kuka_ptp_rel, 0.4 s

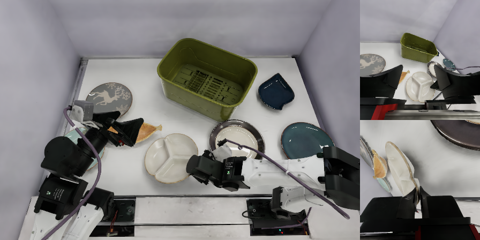R joints 74 81 41 -22 26 107, 134 -1 60, 53 29 -80, -47 -68 -56, 7. L joints -15 21 38 -14 13 -22, 209 194 317, 87 -49 3, -47 -80 37, 94. Camera -108 43 854, 49 0 -87, -1 -100 0

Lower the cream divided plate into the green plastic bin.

R: PTP_REL {A1 -0.81, A2 -3.16, A3 9.25, A4 -12.19, A5 -0.96, A6 -1.68}
R: GRIP(0.0)
